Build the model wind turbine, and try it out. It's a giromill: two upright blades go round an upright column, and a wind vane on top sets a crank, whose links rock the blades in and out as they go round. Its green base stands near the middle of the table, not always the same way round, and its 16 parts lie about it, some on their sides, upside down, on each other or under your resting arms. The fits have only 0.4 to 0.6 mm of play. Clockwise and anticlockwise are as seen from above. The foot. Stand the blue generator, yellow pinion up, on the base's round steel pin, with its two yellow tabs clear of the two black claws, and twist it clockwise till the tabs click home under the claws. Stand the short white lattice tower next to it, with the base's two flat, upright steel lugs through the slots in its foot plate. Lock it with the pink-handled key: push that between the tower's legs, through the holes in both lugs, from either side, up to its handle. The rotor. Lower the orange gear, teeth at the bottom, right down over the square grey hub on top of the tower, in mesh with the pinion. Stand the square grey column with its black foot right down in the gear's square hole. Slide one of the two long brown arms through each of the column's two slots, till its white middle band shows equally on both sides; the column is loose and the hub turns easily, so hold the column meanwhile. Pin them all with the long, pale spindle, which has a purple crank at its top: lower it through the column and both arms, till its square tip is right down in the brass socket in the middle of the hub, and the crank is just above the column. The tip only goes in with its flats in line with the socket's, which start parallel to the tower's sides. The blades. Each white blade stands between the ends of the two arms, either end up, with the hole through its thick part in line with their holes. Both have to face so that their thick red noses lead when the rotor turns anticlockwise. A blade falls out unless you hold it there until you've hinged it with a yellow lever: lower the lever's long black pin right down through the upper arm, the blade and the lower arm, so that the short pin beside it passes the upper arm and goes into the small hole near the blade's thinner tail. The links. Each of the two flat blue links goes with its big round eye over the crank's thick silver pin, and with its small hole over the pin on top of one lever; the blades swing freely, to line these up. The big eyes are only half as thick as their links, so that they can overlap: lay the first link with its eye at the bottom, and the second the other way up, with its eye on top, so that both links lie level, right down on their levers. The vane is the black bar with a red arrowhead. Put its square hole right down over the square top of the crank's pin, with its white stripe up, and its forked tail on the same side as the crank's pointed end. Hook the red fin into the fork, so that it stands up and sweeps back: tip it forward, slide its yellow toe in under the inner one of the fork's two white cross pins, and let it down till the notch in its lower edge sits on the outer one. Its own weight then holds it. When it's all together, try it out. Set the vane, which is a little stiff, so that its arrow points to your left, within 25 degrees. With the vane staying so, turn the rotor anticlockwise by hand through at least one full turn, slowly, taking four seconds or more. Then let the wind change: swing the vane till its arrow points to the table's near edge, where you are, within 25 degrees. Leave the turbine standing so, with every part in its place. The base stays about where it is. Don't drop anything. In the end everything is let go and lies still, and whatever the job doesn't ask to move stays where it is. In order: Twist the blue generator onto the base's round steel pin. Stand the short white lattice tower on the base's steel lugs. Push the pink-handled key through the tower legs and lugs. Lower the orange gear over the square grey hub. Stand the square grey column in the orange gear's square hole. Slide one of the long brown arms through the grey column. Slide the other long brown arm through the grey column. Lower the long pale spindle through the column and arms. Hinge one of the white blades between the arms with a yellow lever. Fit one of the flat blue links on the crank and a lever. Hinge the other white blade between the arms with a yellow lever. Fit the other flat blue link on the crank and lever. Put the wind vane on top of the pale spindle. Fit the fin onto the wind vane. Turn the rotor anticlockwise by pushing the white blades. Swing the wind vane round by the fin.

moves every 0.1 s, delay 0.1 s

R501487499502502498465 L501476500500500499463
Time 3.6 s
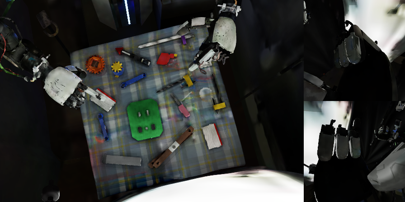C578 R458752316579554531444542572095 L530732338404500474526486405096

R502473496505504495465 L502453500501500498463
R502473494506505493476 L507446499500500495475
R501480491506506493491 L511455499501499492490
R502487492507506493500 L511462500503499492500
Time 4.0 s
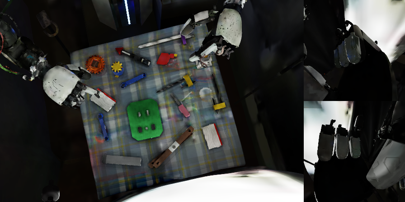C578 R459744315585543531451539578062 L532715337404506474525486404062

R501492494504504495500 L507475502502500496500
R502491495505504494500 L508480501502500495500
R501493496504503495500 L508487501503501493500
R502491494505504494500 L504481501502502494500
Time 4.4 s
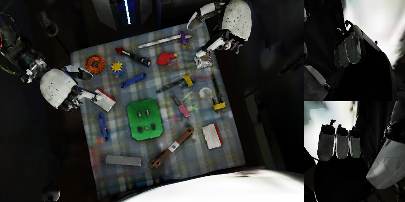C578 R460741314589535530457537583062 L534707337404514475523486404062

R502494495504503495500 L509485500503500493500
R501494495503503496500 L510483500504500493500
R502488494507505492500 L515480499505501488500
R503482491510507487500 L518476498506502483500
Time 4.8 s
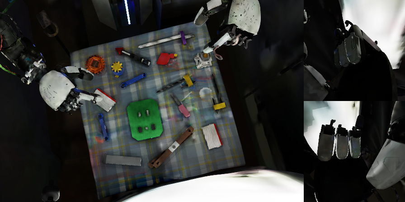C578 R462738312593523528465533588062 L539701337407526475522487403062

R504480489511508486500 L520476498506503480500
R503480488510507486500 L523477498506503478500
R502479489510507485500 L522482499506503478500
R500479488510507485500 L519488499506503480500
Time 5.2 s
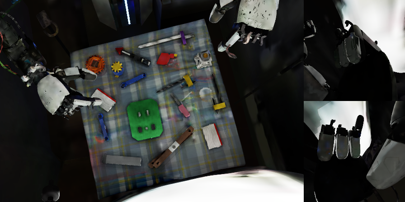C578 R464730309598499521479524595062 L548694336417552480516489402062

R499479488511507485500 L518494498506503481500
R499479488510507485500 L519497497505502481500
R497478487510506485500 L519500498505502481500
R497478487510506484500 L519504498506502481500
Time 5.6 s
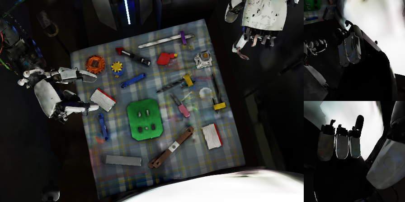C578 R464722305597477513490514599062 L556694335431571487511493401062

R495479487509506484500 L518508498506502481500
R494479487509506484500 L519512498506503480500
R493480487509506484500 L519517498505503481500
R492479487508506484500 L519521498505502481500
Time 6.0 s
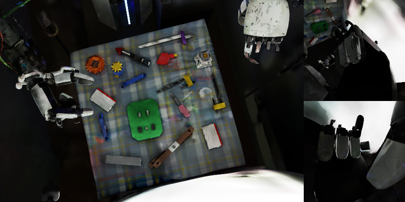C578 R462713300588452499500499600062 L565699334456590496507499400062

R491480487508506484500 L518526498505502482500
R491482488508505485500 L517529498505502483500
R493488492505504490500 L511522500504501488500
R493490493504503492500 L509524500503501490500
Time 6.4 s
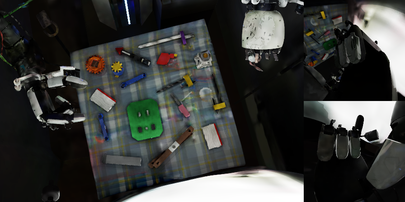C578 R459707296576436488505488599062 L573710333477597503505505400062

R492488492505503490500 L509529498502502490500
R491487491505504489500 L512535500503502489500
R494492494503503493500 L508523501502501493500
R494493494503503493500 L505523500501501495500
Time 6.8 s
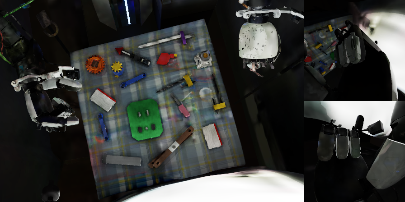C578 R457703294567428482507481598062 L577721333490599507505508400062

R492491493504503490500 L503529498501501495500
R490489492505503489500 L504537500502502494500
R493493494503502493500 L504524501502502495500
R493493494503503493500 L501524500501502496500
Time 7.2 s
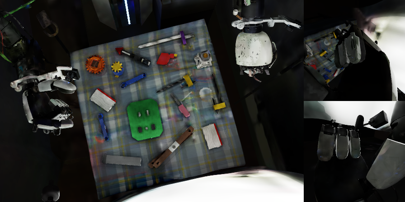C578 R454699292557421476507475597062 L580732333497600509505509401062

R490492493504503490500 L499531498
R489490492504503489500 L500538500501502497500
R493494494503503493500 L500524499501503497500
R489492493504503490500 L498509498501504497500
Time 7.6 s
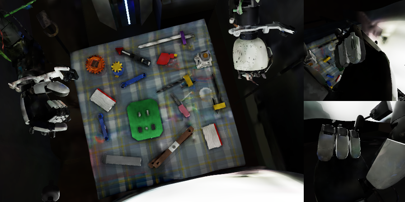C578 R451696289546416470507469595062 L581743334499600509506509401062

R484489491506504485500 L496502498
R481489489506505483500 L496501499
R481489489506505482500 L496501500
R480491489507505482500 L496501500
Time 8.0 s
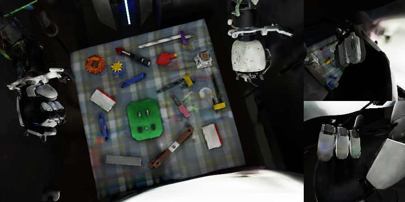C578 R444692285523411461503460592062 L581743333500600509504509400062

R480492490507505482500 L496501500
R479493491506505482500 L497501499
R479494491506505482500 L498500499
R479496491506505482500
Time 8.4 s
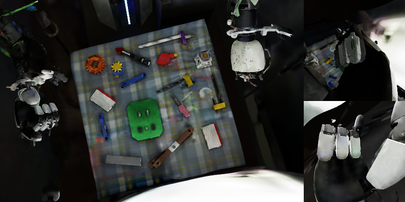C578 R436690282497413452497452587062 L580743333500600509504509400062

R478497492505505482500
R478498493505505482500
R478500494505505482500
R479501494505505482500
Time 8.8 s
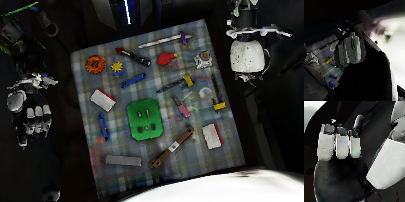C578 R429689279475419447490447584062 L580743333500600509504509400062

R479502494506505482500
R479504495505505481500
R479505496505505481500
R480507497505505482500
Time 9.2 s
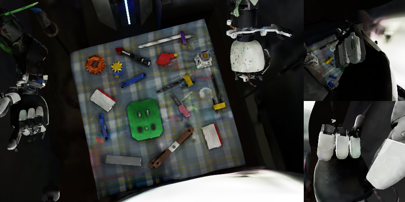C578 R421690277452433444481445581062 L580743333500600509504509400062

R481508498505505482500
R481509498505505482500
R481510498505505481500
R482511499504505481500
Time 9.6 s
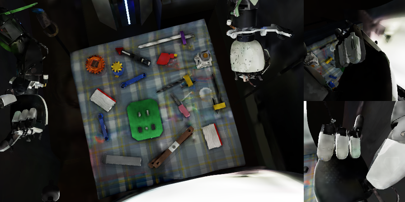C578 R413694276433452443472445579062 L580743333500600509504509400062

R484512500504505482500
R485513501505505482500
R486514502505505482500
R486515502504506482500
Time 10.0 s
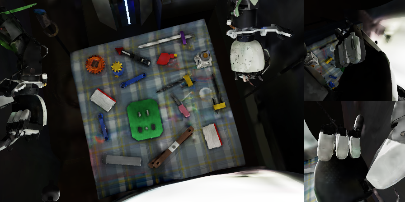C578 R407699276419476446464449578062 L580743333500600509504509400062

R488516503504506481500
R490517503504505481500
R492517504504505482500
R492518504505506482500
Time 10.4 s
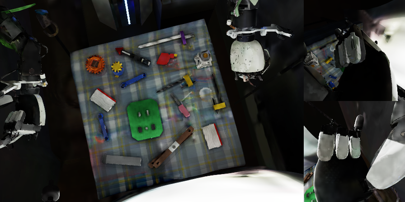C578 R403706277412501452457455578062 L580743333500600509504509400062

R493518505505506482500
R495518506504506481500
R496519506504506481500
R498519506504505482500
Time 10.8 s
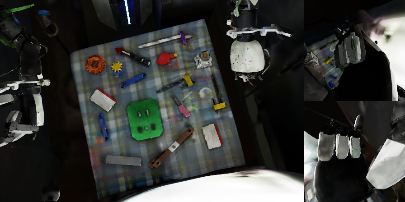C578 R400715280413531462452463580062 L580743333500600509504509400062

R500519507504505482500
R501519508505506482500
R503519508505506482500
R505519509505506481500
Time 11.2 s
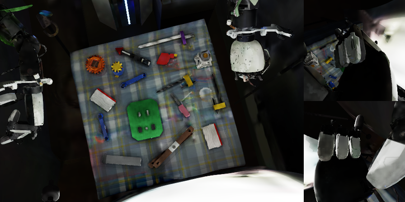C578 R401722282420552470450470581062 L580743333500600509504509400062

R506518509504506482500
R507517509504506482500
R508517509505506482500
R511516510505506481500
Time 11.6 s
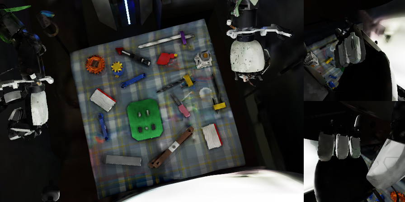C578 R404731287436575482450478584062 L580743333500600509504509400062

R512516510505506481500
R513515510505506482500
R514514511505506482500
R516513511505507482500
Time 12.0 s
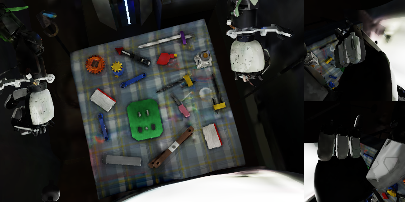C578 R409737291457590492453485587062 L580743333500600509504509400062

R517512511505507482500
R517510510505506483500
R516508508504504486500
R513505506503503489500
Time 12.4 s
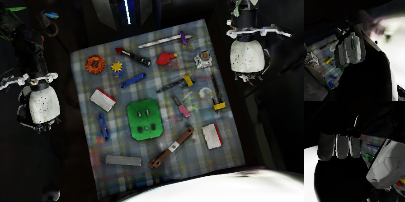C578 R416742295478598502458489590062 L580743333500600509504509400062

R506502504502502494500
R505502503502502495500
R506502503502503494500
R506502503502502494500
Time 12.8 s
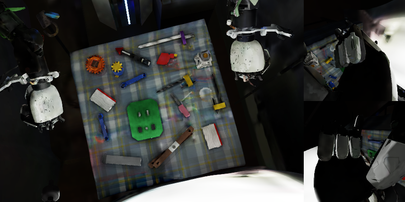C578 R419743296486599505459490591062 L580743333500600509504509400062

R506501503501502494500
R506502503501502494500
R505502503501502495500
R504501503501502496500
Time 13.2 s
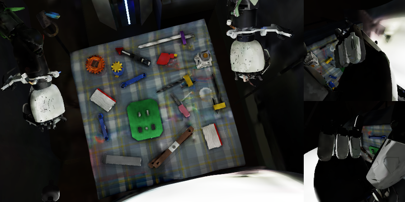C578 R421744298494600507461491592062 L580743333500600509504509400062

R502500502
hold
hold
hold
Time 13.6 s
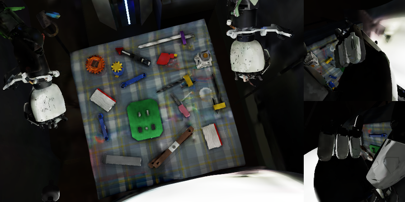C578 R422744298496600507462492592062 L580743333500600509504509400062

R500495494497495505500
R501491488493489510500
R504488485491487512500
R506488486491486512500
R509488487491486512500
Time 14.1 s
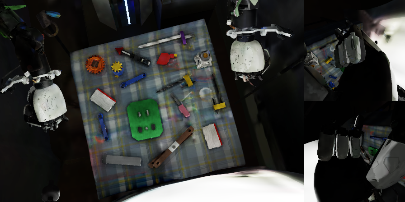C578 R422739293481598494450495586062 L580743333500600509504509400062

R510488487491486512500
R511487488491487512500
R512487489491487512500
R513486490490487512500
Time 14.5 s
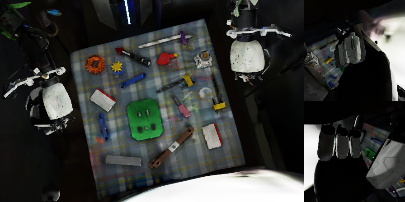C578 R425733288467592477436496577062 L580743333500600509504509400062

R515486491490486513500
R516486492491486513500
R517486493491486512500
R519486494491487512500
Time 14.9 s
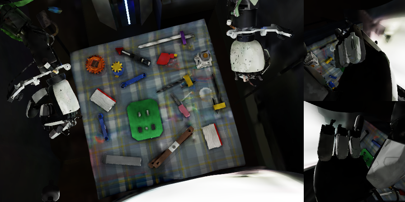C578 R431727284458581458424494565062 L580743333500600509504509400062

R519486495490487513500
R521487496490487512500
R522486497490486512500
R523486499490487512500
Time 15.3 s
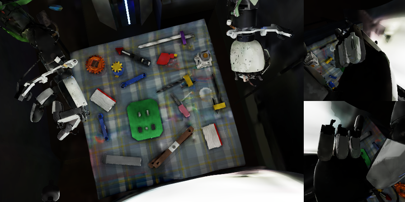C578 R437721282454567442416489554062 L580743333500600509504509400062

R523486500490487512500
R525487502490487512500
R525488503490487512500
R526489505490487512500
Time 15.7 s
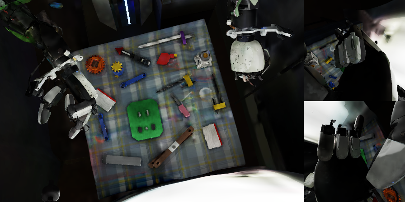C578 R446714282456547423410480539062 L580743333500600509504509400062

R527489506490487512500
R527490508490487511500
R527490509490487511500
R528491511489487512500
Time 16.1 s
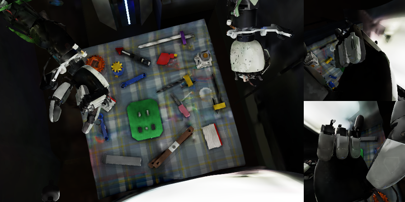C578 R455709284463530412409472529062 L580743333500600509504509400062

R528492512489487511500
R528493514489487511500
R528493515489486512500
R528494516489487511500
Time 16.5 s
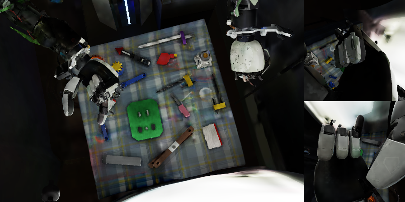C578 R466704290478507403410459517062 L580743333500600509504509400062

R527495517489487511500
R527497519488487511500
R527498521488487511500
R527499523488487511500
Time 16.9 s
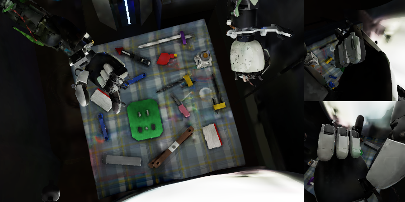C578 R476702296495488401415448511062 L580743333500600509504509400062

R526500523489487510500
R525501524489487510500
R524501525488487510500
R523503527488487510500
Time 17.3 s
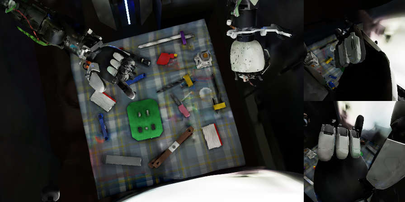C578 R486701306514472405421438507062 L580743333500600509504509400062

R522504527488487510500
R521506528488487510500
R520506528488487510500
R518508529488487510500
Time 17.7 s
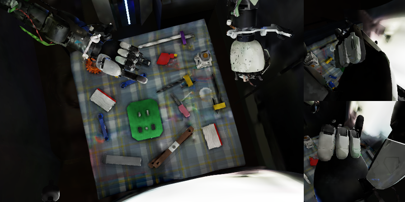C578 R494702316535458416430429506062 L580743333500600509504509400061

R517509530488487509500
R516510530487487509500
R515511531487487509500
R513512531487487509500
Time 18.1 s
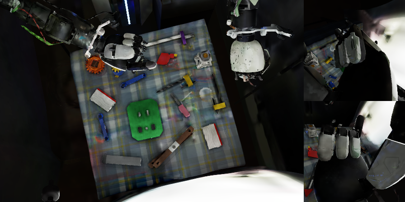C578 R500705328554450433438422509062 L580743333500600509504509400061

R512513531487487509500
R510514531487487509500
R509515530488487508500
R507516530488487508500
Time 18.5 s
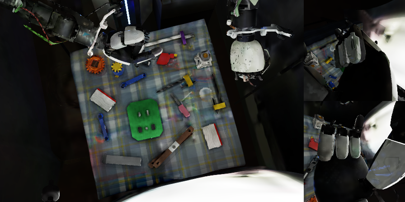C578 R504710339570446454446417514062 L580743333500600509504509400061

R506516530487487508500
R504517529487487508500
R503518528487487508500
R501519528487487508500
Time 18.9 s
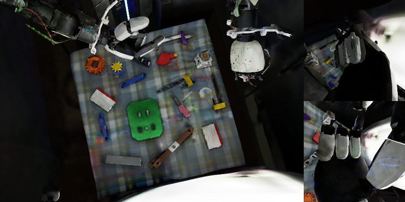C578 R505716351582447478452415522062 L580743333500600509504509400061

R500519528486487508500
R499520526486487507500
R498520526486487507500
R496521524486487507500
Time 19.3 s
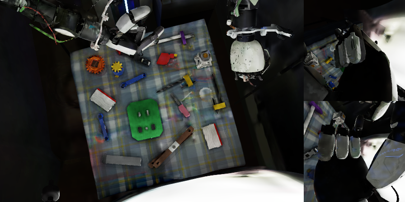C578 R505723361589454503456416531062 L580743333500600509504509400061

R495521524486487507500
R494522521486488507500
R493522521486487507500
R492523520485486507500
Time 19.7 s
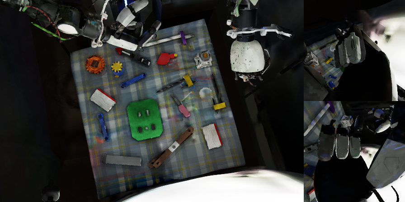C578 R503731369590466527457419541062 L580743333500600509504509400061

R491522517487488506500
R490521516486487506500
R489522515485487507500
R490521512486488506500
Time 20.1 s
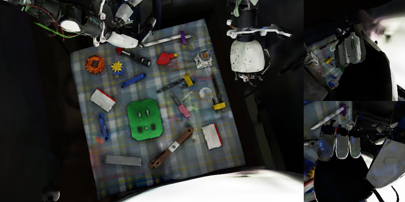C578 R499740375586481548456425549062 L580743333500600509504509400061

R489521511486487506500
R488521509486487506500
R488520508486488505500
R488519506485488505500
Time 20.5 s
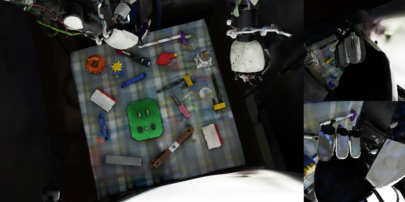C578 R494748378577499564452432556062 L580743333500600509504509400061

R487520505485487505500
R488519502485487505500
R488518501485487505500
R488517499485488505500
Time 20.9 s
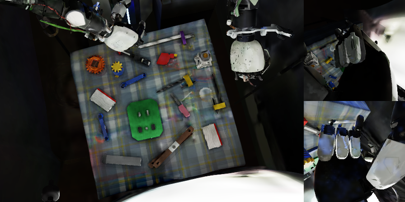C578 R489755378564519575446442561062 L580743333500600509504509400061

R488516498485488505500
R489516496485488505500
R490514495485488504500
R494509497491493502500
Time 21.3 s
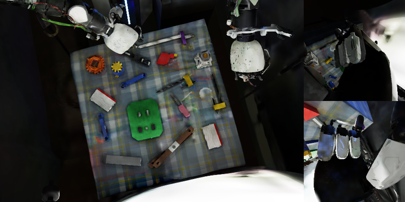C578 R485761376549540577439452563062 L580743333500600509504509400061

R495507497492494502500
R494508496490492503500
R494508496491493503500
R497505498495496501500
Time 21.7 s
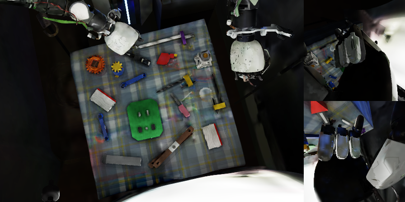C578 R483764374541550576435458563062 L580743333500600509504509400061

R497504498495496501500
R497504496494495502500
R497504496493495502500
R497504496493495501500
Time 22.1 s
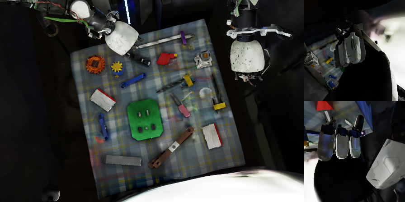C578 R481765373536557574432462563062 L580743333500600509504509400061

R497504497494495501500
R498503499497497501500
hold
hold
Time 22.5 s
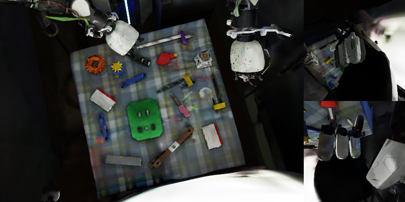C578 R481766372533561572430465562062 L580743333500600509504509400061

hold
R497503495494496502500
R495505489487491503500
R496505486484489503500
R497504486484489502500
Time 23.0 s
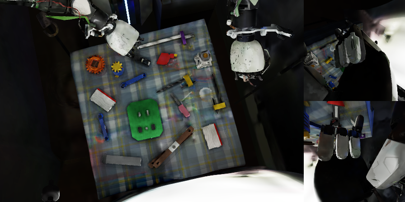C578 R479768368523573565425472559062 L580743333500600509504509400061

R499502486484489502500
R499500485483489502500
R501498485484490502500
R501497484483490502500
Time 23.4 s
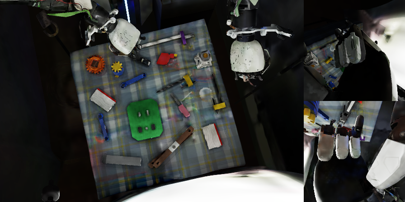C578 R479768362514585550418481554062 L580743333500600509504509400061

R503496483483490501500
R503495483483490502500
R500495481483492503500
R497495478482494504500
